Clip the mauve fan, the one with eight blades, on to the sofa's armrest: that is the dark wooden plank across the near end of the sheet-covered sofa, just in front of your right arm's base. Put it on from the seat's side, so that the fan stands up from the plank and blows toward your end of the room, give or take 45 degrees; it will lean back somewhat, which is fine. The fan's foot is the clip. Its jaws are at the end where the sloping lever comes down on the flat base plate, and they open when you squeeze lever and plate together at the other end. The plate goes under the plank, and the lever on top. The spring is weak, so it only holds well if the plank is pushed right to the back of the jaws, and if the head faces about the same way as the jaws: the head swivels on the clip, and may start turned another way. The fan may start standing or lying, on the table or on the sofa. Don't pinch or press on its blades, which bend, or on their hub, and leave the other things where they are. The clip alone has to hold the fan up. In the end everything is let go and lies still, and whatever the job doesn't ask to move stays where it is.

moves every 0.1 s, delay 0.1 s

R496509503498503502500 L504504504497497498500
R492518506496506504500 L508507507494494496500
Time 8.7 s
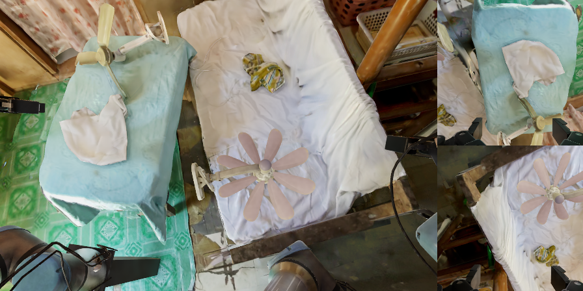C567 R590629303509588547401501516088 L374632335507588546401499515087

R485534511493512508500 L516514514488489493500
R480547516490517511500 L522519520483485490500
R473563521486522514500 L529525527478480487500
R467575524483527517500 L535529532474476484500
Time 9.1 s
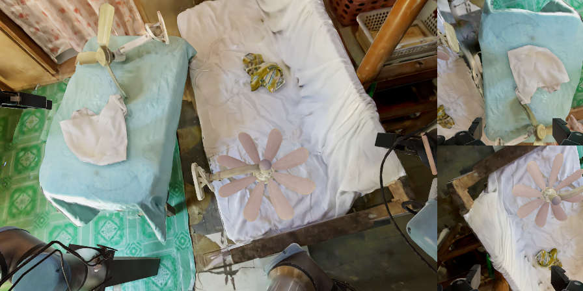C567 R587636305507590542403496525088 L377635337508592539400505507087

R463584527481530519500 L539533535471474482500
R460589528480532520500 L541534537469472481500
R459592529480533521500 L542535538468471481500
R458593529479533521500 L542535539468471481500
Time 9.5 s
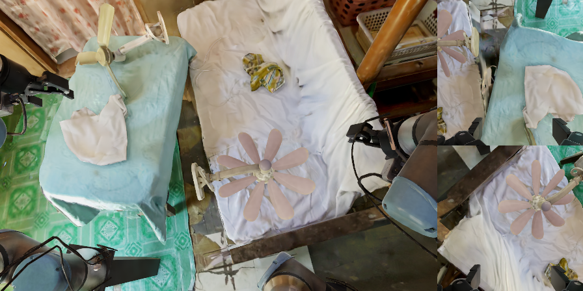C567 R579655312500596527413487548088 L387642345515597520403518484087

R457593530479533521500 L543536539468471481500
R457593530479533521500 L543536540468471481500
R456593530479533521500 L543536540468471481500
R457593530479533521500 L543535540468470481500
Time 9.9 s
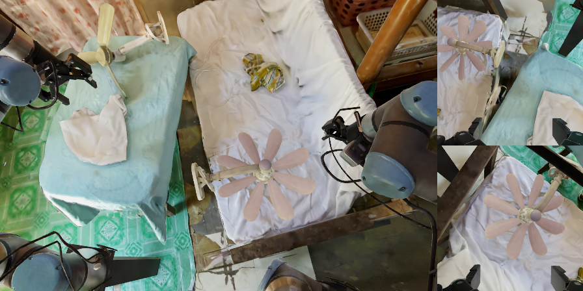C567 R569677319488599512433483572088 L397651354528596499414525456087

R457593530479533521500 L542534539469471481500
R457593530479533521500 L540532538470472482500
R457594529479533521500 L536529534473475484500
R456594528480532521500 L532526531475478485500
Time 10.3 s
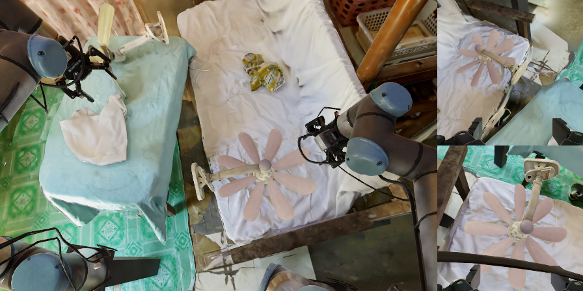C567 R559699327472596501458487590088 L407659363545588483431522431087

R458592522483527517500 L526521525480482488500
R460589517486521514500 L522517521483485490500
R465580510491514509500 L515512515489490493500
R470573504494508506500 L509508510493494496500
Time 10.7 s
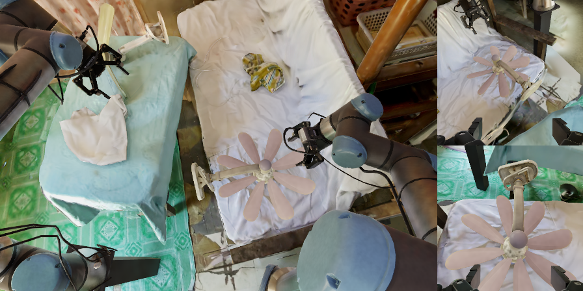C567 R550721333458591496482496598088 L414664369557579476445515418087

R475560501497505503500 L505504506496497498500
R480550499499502501500 L502502503
R486534499 L501501502
R491521499
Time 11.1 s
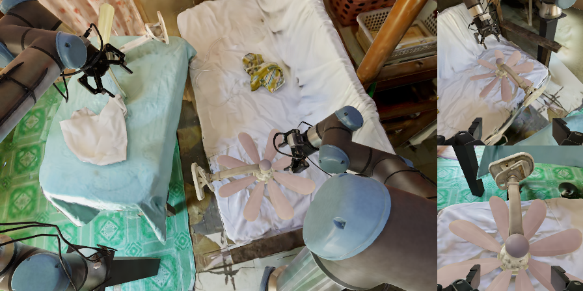C567 R544736334454589495487499599088 L416666371560576475449512415087

R494512499
R497506499
R498503499
R498501500
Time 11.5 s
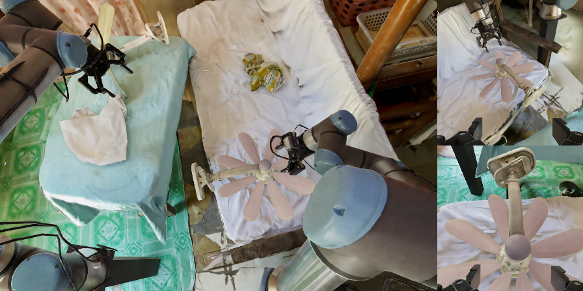C567 R542740333455589495487499599088 L416666371560576475449512415087

R499501500
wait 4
R496507500499500500500
R491514501
R483527502498499500500
R477537503497498500500
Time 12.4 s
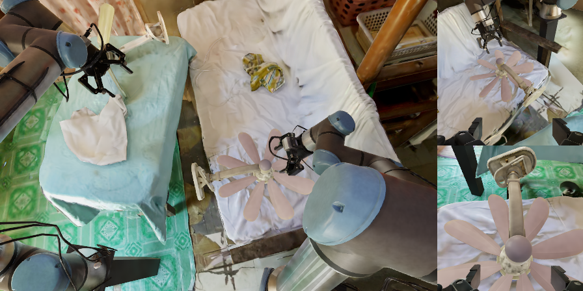C567 R541742333454589495487499599088 L416666371560576475449512415087

R474543502497498500492
R473546502497498500492
R476542500498498500487
R479538499499499500487
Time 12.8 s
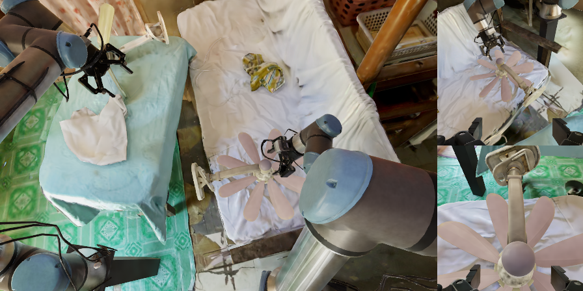C567 R535752334454589492486502599085 L416666371560576475449512415087

R484530499500499500490
R488523499500500500493
R492515499500500500460
R495510499500500500460
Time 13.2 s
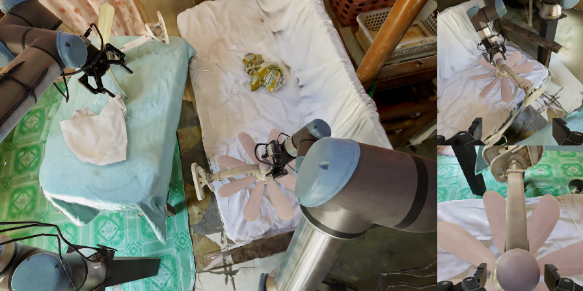C567 R530760333455589491485502599073 L416666371560576475449512415087

R497505499500500500460
R499503500500500500460
R499501500500500500460
R500501500500500500460
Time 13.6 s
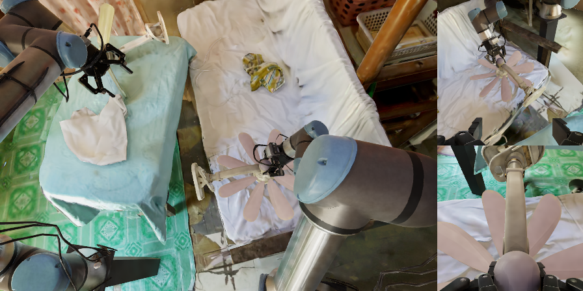C567 R530761333454589491485502599049 L416666371560576475449512415087

R500501500500500500460
R500501499500500500460
hold
hold
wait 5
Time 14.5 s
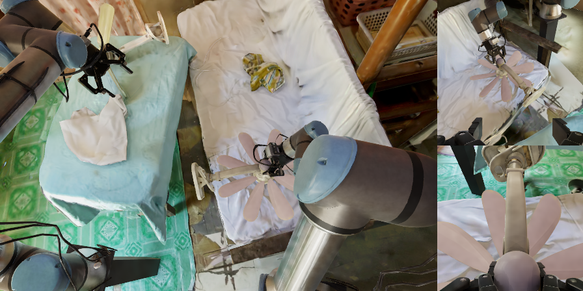C567 R530761334454589491485502599049 L416666371560576475449512415087

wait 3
R497493499500500497490
R495486498501500494490
R489473497501500488490
R485460498503500484490
R477448497504500478490
R471439496505500474490
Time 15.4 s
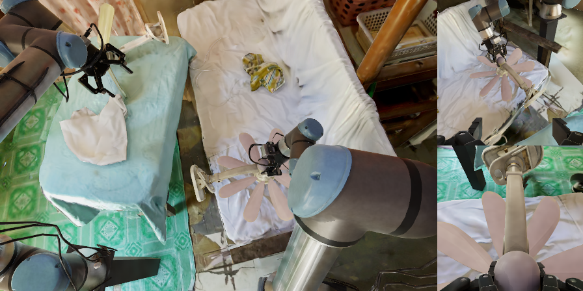C567 R527755333464593492485503599048 L416666371560576475449512415087

R463434494506500471490
R458431493506500469490
R452431495507499469490
R448432496507499469490
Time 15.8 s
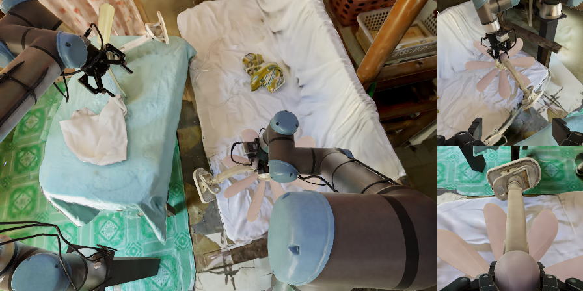C567 R519742331484599494485504599048 L416666371560576475449512415087

R445433499507497469490
R443434502508495470490
R447434507508492470490
R451434511509489471490
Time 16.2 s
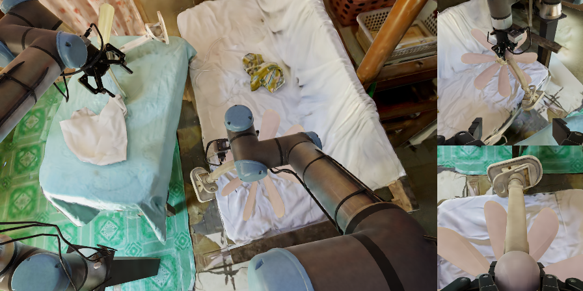C567 R506727330510599498484503599048 L416666371560576475449512415087

R463439516509486471490
R473446519510483472490
R488457521510481473490
R500465523511479474490
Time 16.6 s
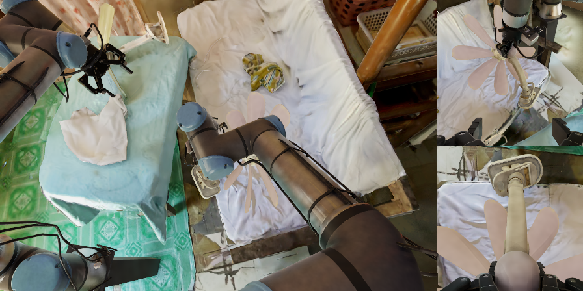C567 R497713334534594507474502596048 L416666371560576475449512415087

R513474521512478475490
R522479520512478475490
R531485516513478476490
R537489511513478477490
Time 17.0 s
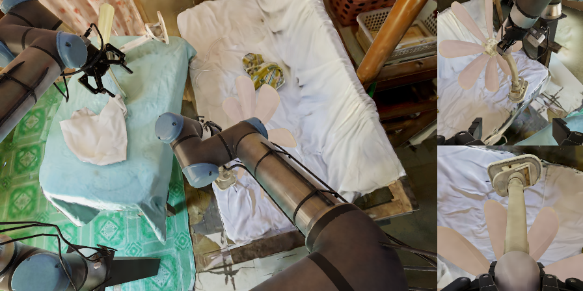C567 R499707339550584523457501590048 L416666371560576475449512415087

R538493505513480480490
R537495500513482482490
R529496496512485485490
R522497492511489487490
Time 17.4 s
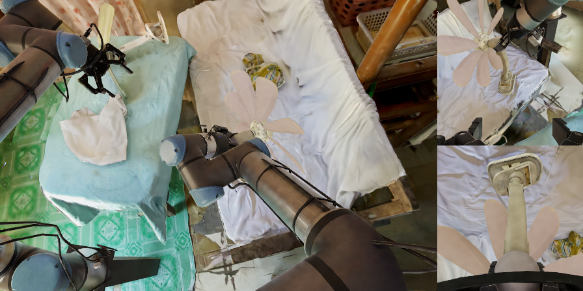C567 R507706340558571540442501581048 L416666371560576475449512415087

R514497493508493491490
R508498495506496494490
R504499497503498496490
R502498499502499498490
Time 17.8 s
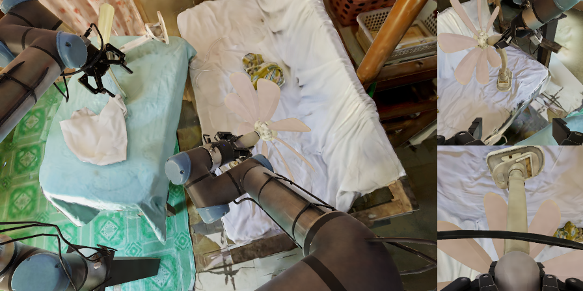C567 R512706339560562550436500577048 L416666371560576475449512415087

R501498500
hold
hold
hold
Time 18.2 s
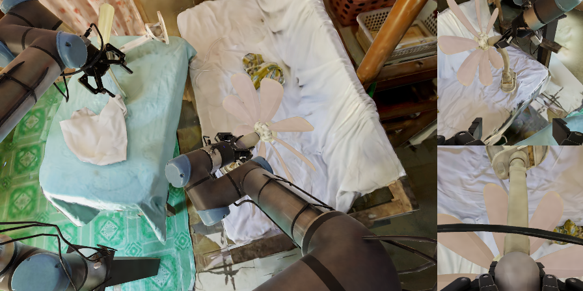C567 R512705339561561551436500577048 L416666371560576475449512415087

hold
hold
hold
hold
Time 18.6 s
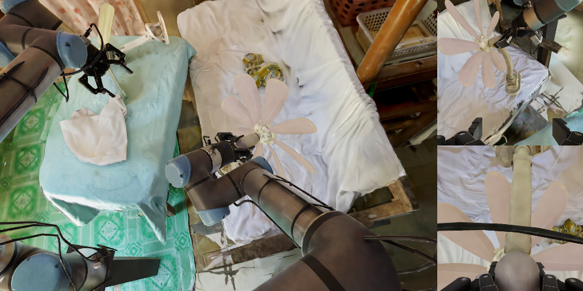C567 R512705339561561551436500577048 L416666371560576475449512415087

hold
R504505503500500497490
R509510506501500493490
R513515510502500490490
R517519512502500487490
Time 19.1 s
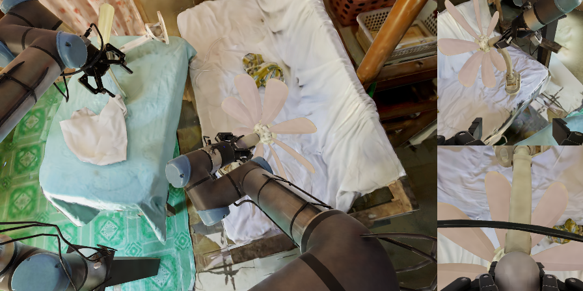C567 R512706339562560551436501576048 L416666371560576475449512415087

R518520513502500486490
R518520513502500486490
R514515510501500490490
R509510507501500493490
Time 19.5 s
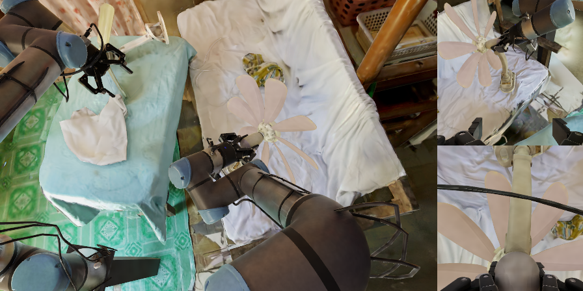C567 R516710342568552552436507576048 L416666371560576475449512415087

R506506504501500496490
R503503502
R502502501
hold
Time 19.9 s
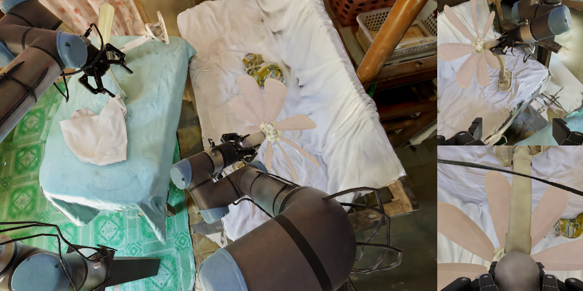C567 R518712343570549552436509576048 L416666371560576475449512415087

hold
hold
hold
hold
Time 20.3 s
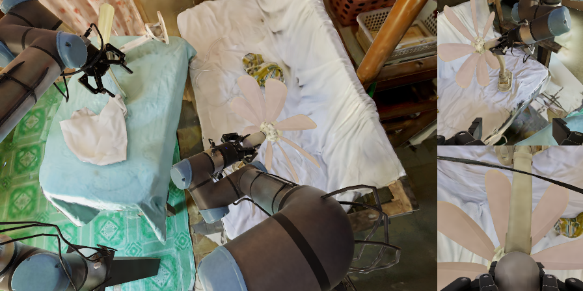C567 R518712343570548553436509576048 L416666371560576475449512415087

hold
hold
hold
hold
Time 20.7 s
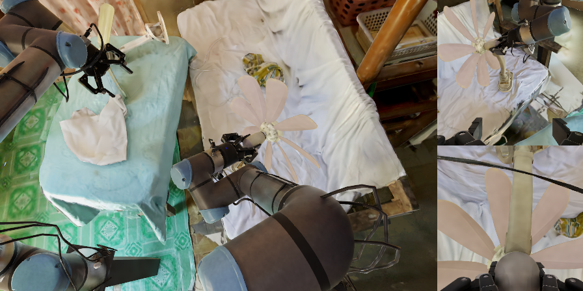C567 R518713343570548553436510576048 L416666371560576475449512415087

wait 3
R500501500
R500502500
R500503500
R500504500
R500504500
R500504500
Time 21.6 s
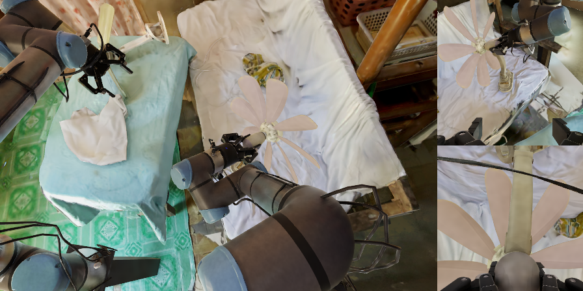C567 R518713343570548553436509577048 L416666371560576475449512415087

R500504500
R500503500
R500503500
R500502500
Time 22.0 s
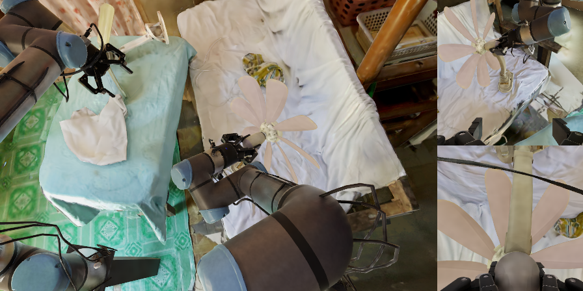C567 R518713343570548553436509577048 L416666371560576475449512415087

hold
hold
R500501500499500500517
R500501500499500500517
R500501500499500500517
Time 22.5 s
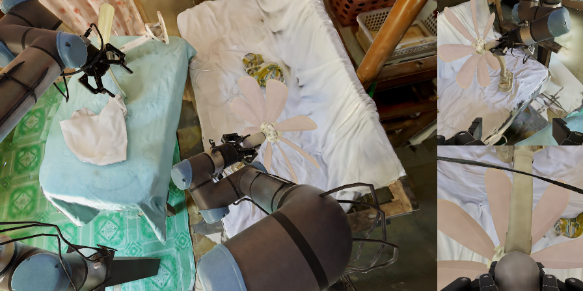C567 R518713343570548553436509577048 L416666371560576475449512415087

R500501500499500500517
R500501500499500500516
hold
hold
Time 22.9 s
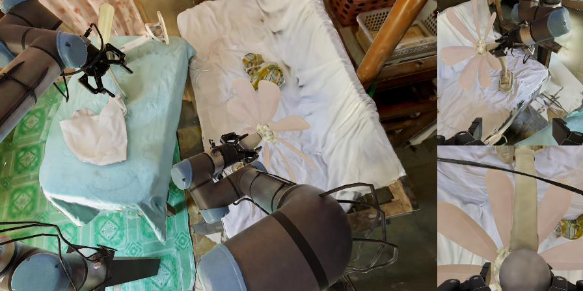C567 R518714343570548552436510576064 L416666371560576475449512415087

hold
hold
hold
hold
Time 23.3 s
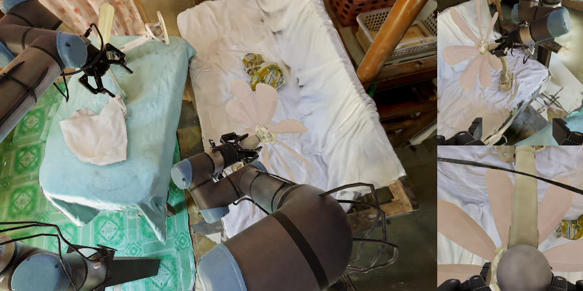C567 R518714343570548552436510576064 L416666371560576475449512415087

hold
hold
R497499498498501505515
R494498496496502509515
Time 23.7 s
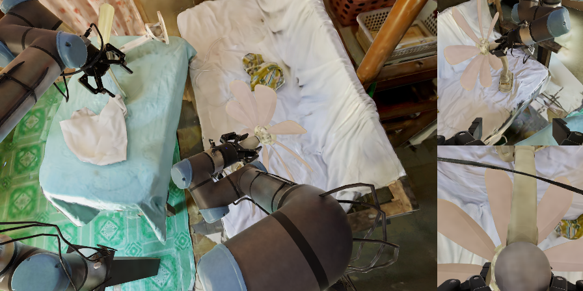C567 R518714343570548552436510576064 L416666371560576475449512415087

R489496493492504517520
R485494491488506523520
R484491490484507528514
R484489490481507531508
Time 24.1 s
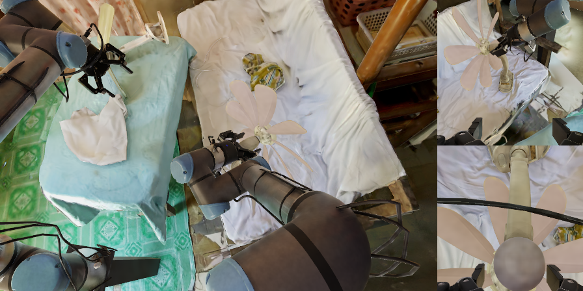C567 R516713342565559547437507578081 L416666371560576475449512415087

R488486492479506532505
R491484494478505532500
R494484496478504531500
R496484497479502529500
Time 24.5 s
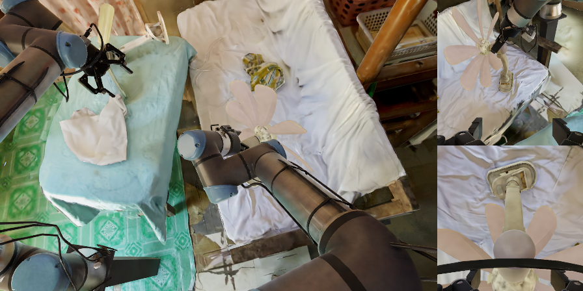C567 R513710341549581533440504580087 L416666371560576475449512415087

R498486498482502525500
R498488499485501521500
R499491499490501514500
R499494499493500509500
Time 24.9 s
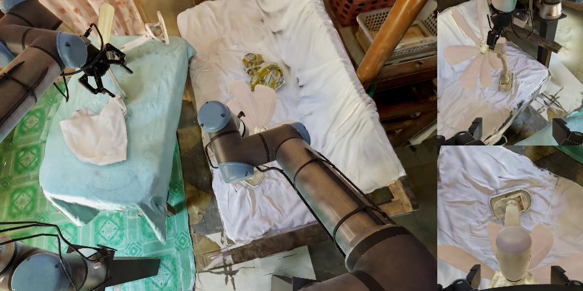C567 R512707340530594518441503581087 L416666371560576475449512415087

R500497499496500505500
R500499500498500502500
hold
hold
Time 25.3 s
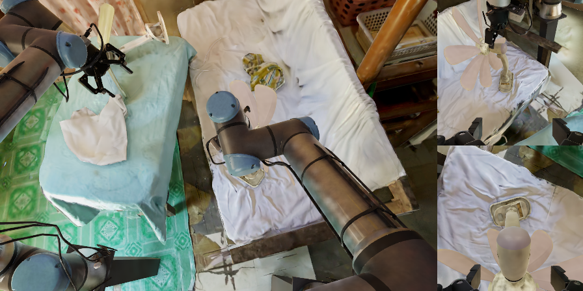C567 R512705340524596514441503580087 L416666371560576475449512415087

hold
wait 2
R496510496501499499495
R493519493502497497495
R496529495502497497488
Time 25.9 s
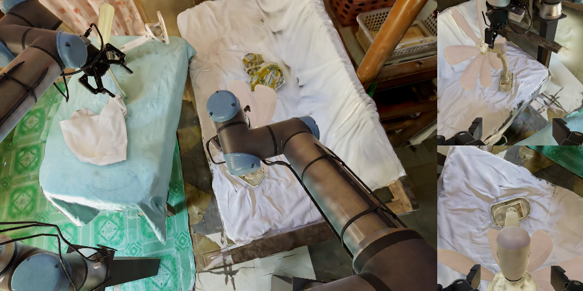C567 R512706340525596514441503580087 L416666371560576475449512415087

R499535497502497497488
R503533500501498498488
R504529501501499499490
R503521501500500500460
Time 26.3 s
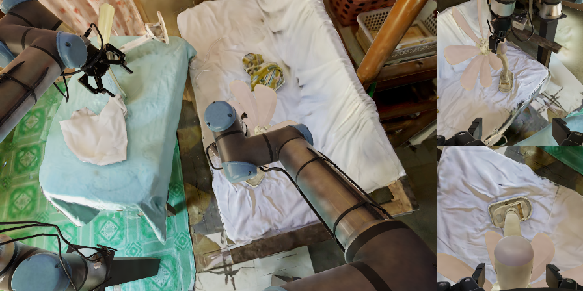C567 R512713340526595516439503579076 L416666371560576475449512415087

R503513500500500500460
R502508500500500500460
R501504499500500500460
R501503499500500500460
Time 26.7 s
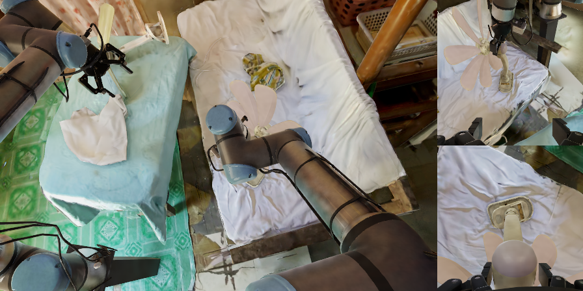C567 R512716340526595517439503579055 L416666371560576475449512415087

R501502499500500500460
R500502499500500500460
R500502499500500500460
R500502499
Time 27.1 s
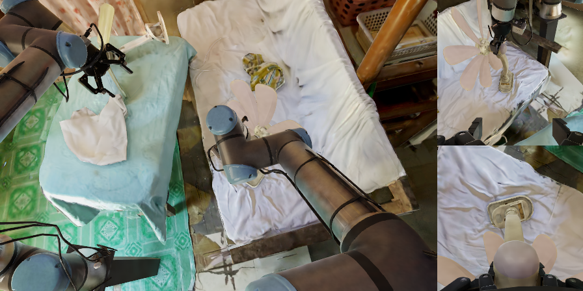C567 R512717340526595517439503579048 L416666371560576475449512415087

hold
R500502499
R500502499
R500502499
R500502499
R500502499
R500502499
R500502498
R500502498
R500502498
R500502498
R500502498
R500502498
R500502498
R500502498
R500502498
R500501498
R500501498
R499502499499492500490
R499502500498485500490
R498502501498476499490
R497502501497469499490
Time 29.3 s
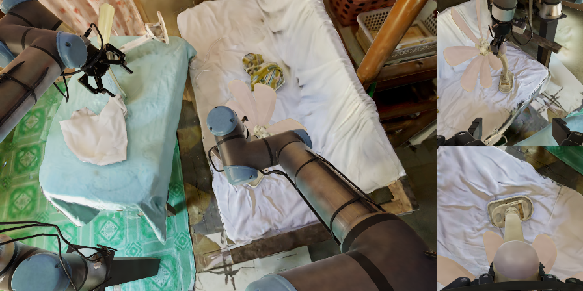C567 R512717340525595519433503574048 L416666371560576475449512415087

R496502501497462499490
R495502501497456499490
R494502500496448500490
R493502500496443499490
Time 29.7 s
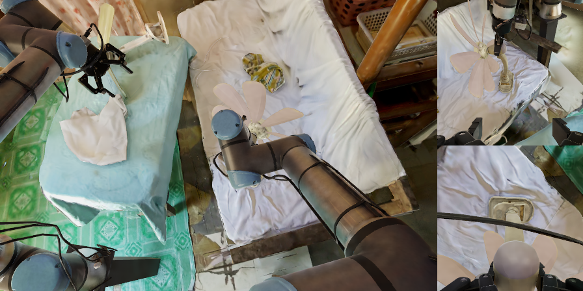C567 R512717341520595523416505553048 L416666371560576475449512415087

R492502499495437499490
R491502499496434499490
R491502498496432499490
R491502497496432499490
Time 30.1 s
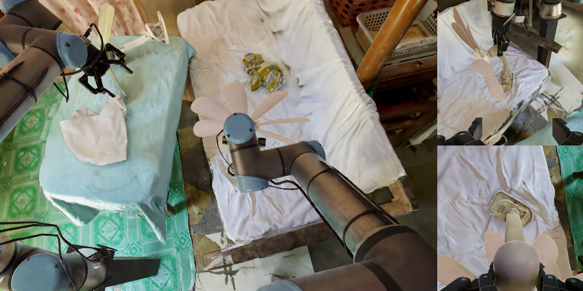C567 R510717342508596527400507506048 L416666371560576475449512415087

R492502496496436499490
R493502495496439499490
R494502494496446500490
R495502493496451500490
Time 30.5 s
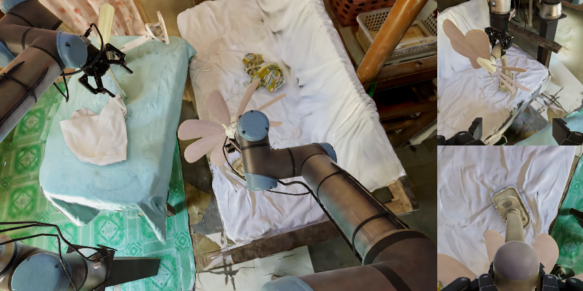C567 R508717341495597524412507453048 L416666371560576475449512415087

R495502494496457500490
R496502494497462500490
R497502495498472500490
R498502496498482500490
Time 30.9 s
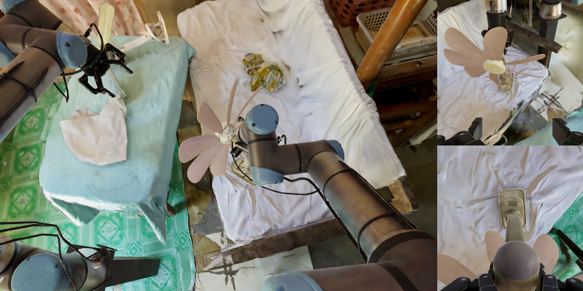C567 R507717340487597518435505424048 L416666371560576475449512415087

R499502497499490500490
R499502497499495500490
R499502498
R499502498
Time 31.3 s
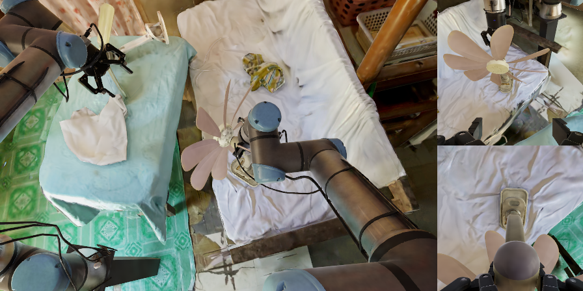C567 R507717340485598516444505417048 L416666371560576475449512415087

R499502498
R499502498
R499502498
R499502498
R499502498
R499502498
R500502498
R500497498
R500492498
R499484498
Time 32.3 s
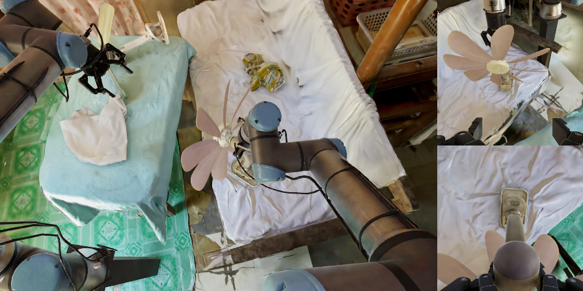C567 R507717340485598515445504417048 L416666371560576475449512415087

R499475499
R499458501
R499445501
R500430500501498500490
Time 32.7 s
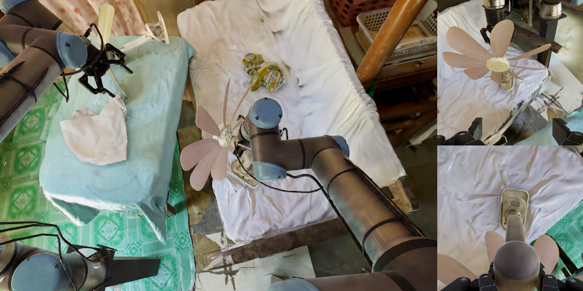C567 R507712339485598514445504417048 L416666371560576475449512415087

R501418499501496500490
R503419494500488500490
R506422490500481500490
R508439486500474500490
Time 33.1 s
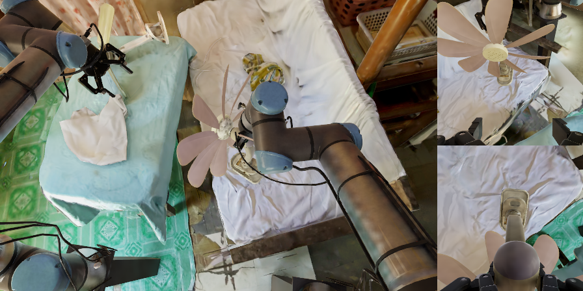C567 R507695339484598514448504414048 L416666371560576475449512415087

R510455483500469501490
R511468482499466501490
R511477481499464501490
R511482481499464501490
